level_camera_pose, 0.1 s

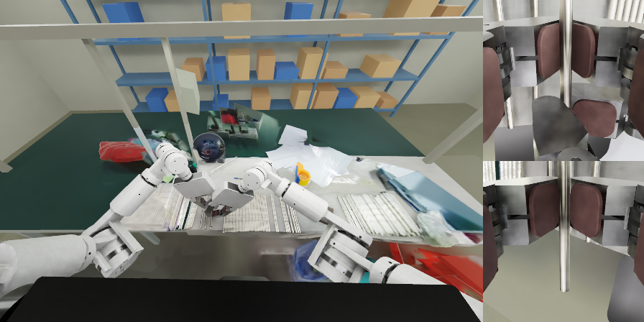R -172 825 392, -57 82 -2, 82 57 2, 16. L -163 838 443, 26 97 1, 96 -26 4, 16. Base. Camera 886, -1 73 69, 100 1 0
R457706348443582498582557502016 L459710361526597501596474504016 B500500500

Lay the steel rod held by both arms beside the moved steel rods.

R457706348443582498582557502015 L459710361526597501596474504020
